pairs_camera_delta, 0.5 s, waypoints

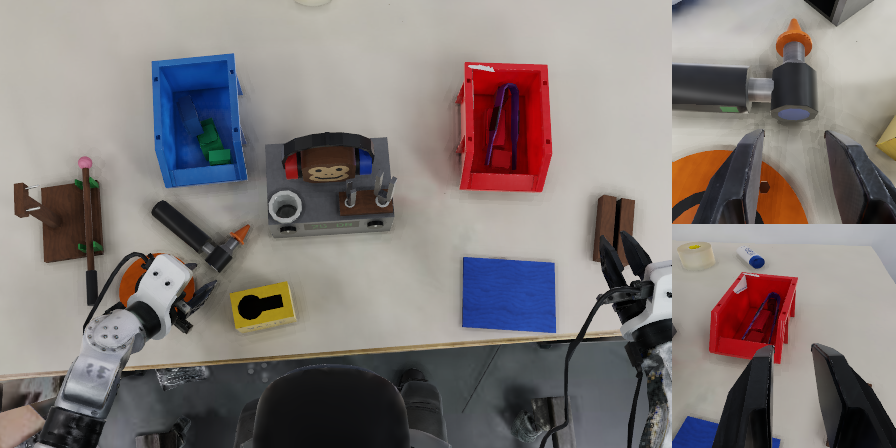R 324 23 761, -18 -85 50, 98 -17 6, 20. L -188 73 909, 49 -41 77, 78 59 -18, 34. Camera 922, 0 -26 -97

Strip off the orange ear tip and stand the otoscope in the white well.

R: position x=+0 y=+0 z=+0 rotation rx=-0.4 ry=-0.1 rz=+0.2 | L: position x=-15 y=+8 z=-33 rotation rx=+2.0 ry=+1.1 rz=-0.2 grip=-1
